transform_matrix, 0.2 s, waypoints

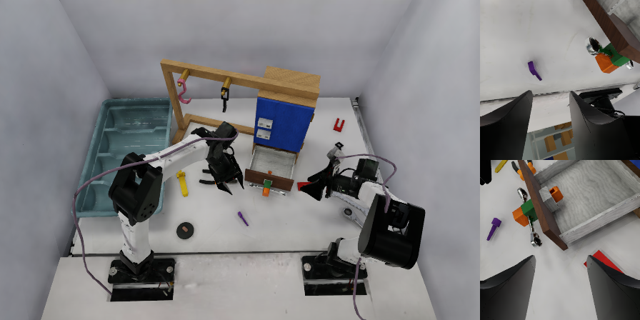R 262 -243 98, 49 83 -29, 75 -56 -35, 59. L 249 7 97, -6 -34 -94, 36 -89 30, 44. Camera -167 10 942, 53 -2 -85, -2 -100 1
right matrix: 0.451 0.749 0.486 0.262 0.045 -0.563 0.825 -0.243 0.892 -0.350 -0.287 0.098; gripper: 0.059
left matrix: 0.932 0.358 -0.059 0.249 0.319 -0.885 -0.338 0.007 -0.173 0.296 -0.939 0.097; gripper: 0.044

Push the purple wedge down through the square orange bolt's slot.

right matrix: 0.460 0.759 0.461 0.256 0.001 -0.520 0.854 -0.236 0.888 -0.392 -0.240 0.106; gripper: 0.060
left matrix: 0.842 0.487 -0.234 0.221 0.445 -0.871 -0.210 0.010 -0.306 0.073 -0.949 0.089; gripper: 0.043
